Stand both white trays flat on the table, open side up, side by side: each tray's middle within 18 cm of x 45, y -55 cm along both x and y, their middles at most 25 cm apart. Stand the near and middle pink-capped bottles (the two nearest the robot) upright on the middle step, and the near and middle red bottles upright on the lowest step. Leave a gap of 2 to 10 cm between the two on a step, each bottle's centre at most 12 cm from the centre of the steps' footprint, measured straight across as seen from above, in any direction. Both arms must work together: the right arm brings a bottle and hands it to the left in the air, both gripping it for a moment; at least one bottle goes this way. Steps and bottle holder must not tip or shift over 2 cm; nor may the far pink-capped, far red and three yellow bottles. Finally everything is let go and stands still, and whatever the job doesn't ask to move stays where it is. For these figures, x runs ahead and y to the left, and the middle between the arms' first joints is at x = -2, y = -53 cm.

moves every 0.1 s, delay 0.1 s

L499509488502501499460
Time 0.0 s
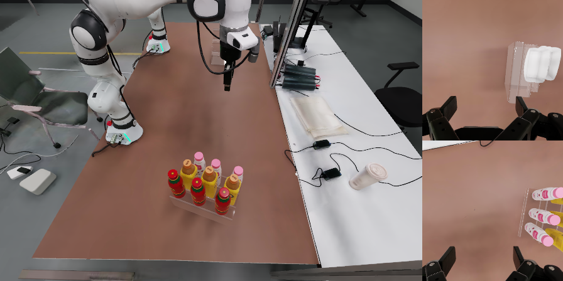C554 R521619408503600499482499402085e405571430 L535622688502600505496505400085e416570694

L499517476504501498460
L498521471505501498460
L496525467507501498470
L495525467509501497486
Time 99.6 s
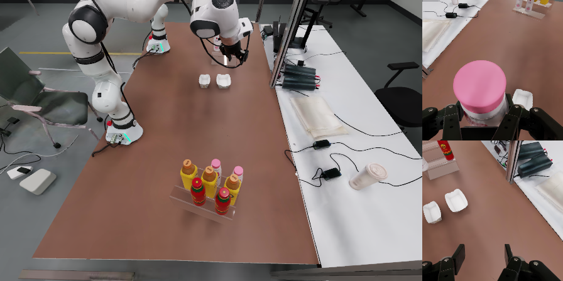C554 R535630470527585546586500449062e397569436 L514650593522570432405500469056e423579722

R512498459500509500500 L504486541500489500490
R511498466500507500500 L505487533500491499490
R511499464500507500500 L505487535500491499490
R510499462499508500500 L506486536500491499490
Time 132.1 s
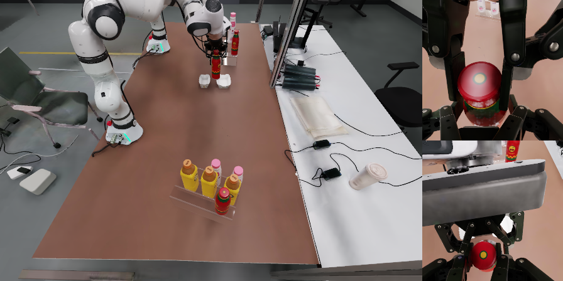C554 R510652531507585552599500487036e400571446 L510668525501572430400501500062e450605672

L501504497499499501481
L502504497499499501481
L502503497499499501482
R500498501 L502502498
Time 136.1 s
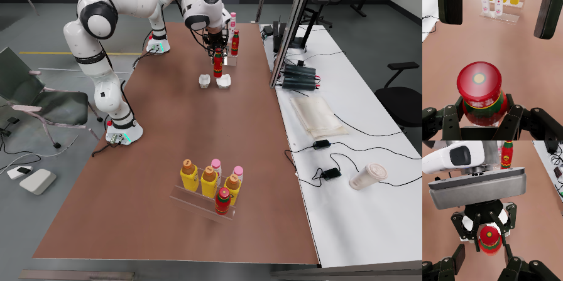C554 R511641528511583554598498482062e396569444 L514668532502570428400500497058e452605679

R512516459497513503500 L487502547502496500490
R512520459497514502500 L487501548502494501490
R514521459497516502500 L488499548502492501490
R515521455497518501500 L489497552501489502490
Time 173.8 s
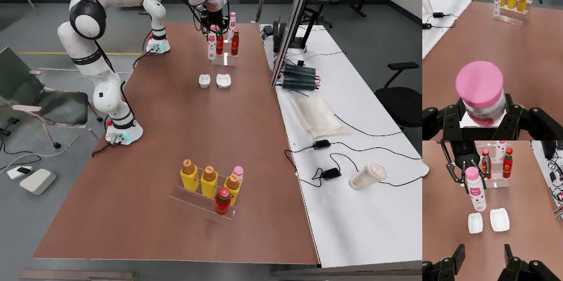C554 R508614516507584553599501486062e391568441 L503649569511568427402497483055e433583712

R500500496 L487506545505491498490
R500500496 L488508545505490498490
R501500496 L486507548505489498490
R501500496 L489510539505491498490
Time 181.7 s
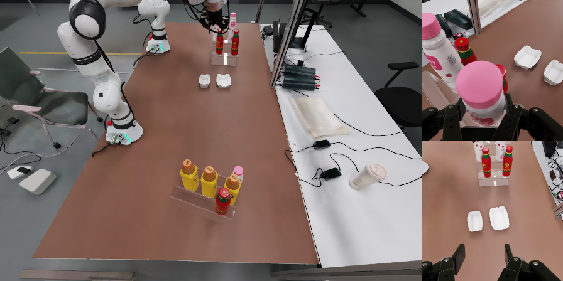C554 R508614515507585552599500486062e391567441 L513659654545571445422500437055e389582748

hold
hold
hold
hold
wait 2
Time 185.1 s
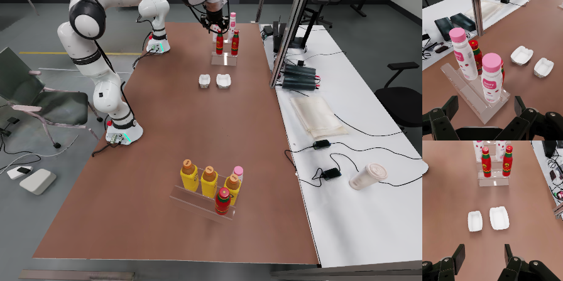C554 R508614515507585552599500486062e391567441 L500638672544571445422499437081e364597760

L495501493
L496504492
L497504492
L497504493
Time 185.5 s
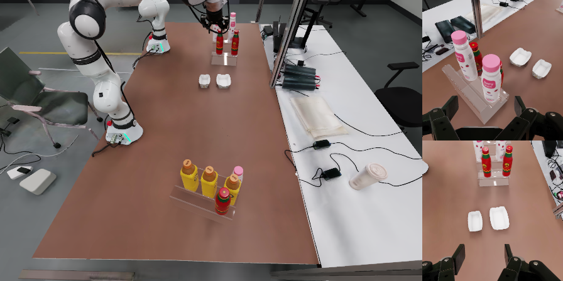C554 R508614515507585552599500486062e391567441 L499636674544570443422498437081e362600761

L497504494
L497504494
L497504495
L498503495
L499502497
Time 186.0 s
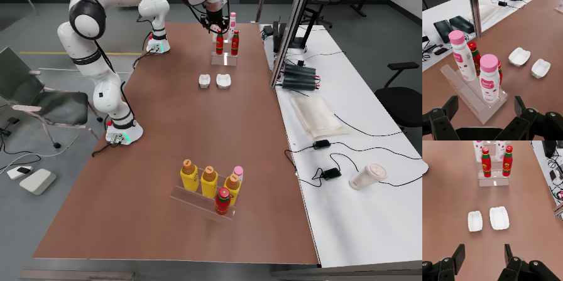C554 R508614515507585552599500486062e391567441 L498636673543570443422499438081e362600761

L500502499
L501502499
L501502499
L501502499
L501502499
L501502499
L501502500
L502502501
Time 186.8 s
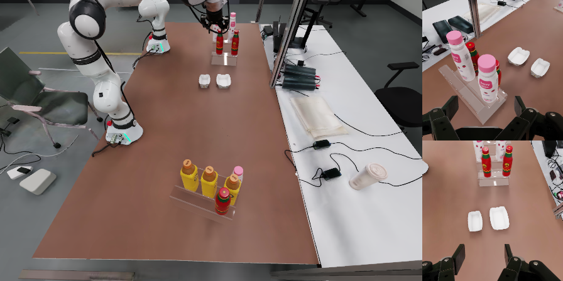C554 R508614515507585552599500486062e391567441 L498636672543570443421499438081e362600761

L502502501
L502502502
L502502502
L503502502
L503502502
L503502502
L503502502
L503502502
L503502502
L502501502
L502501502
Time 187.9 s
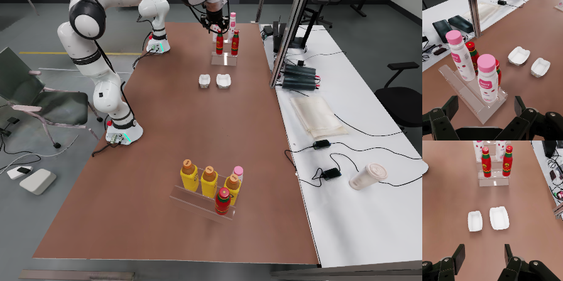C554 R508614515507585552599500486062e391567441 L498636672543571444421499438081e362599761

hold
hold
hold
hold
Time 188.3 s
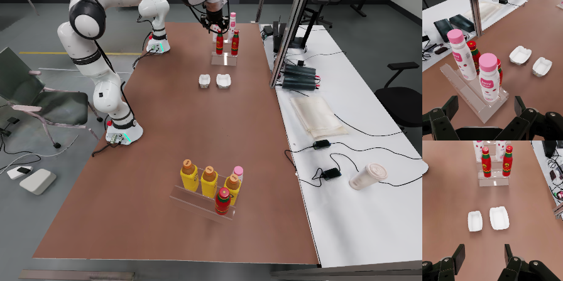C554 R508614515507585552599500486062e391567441 L498637672544571445422500438081e362598760

done
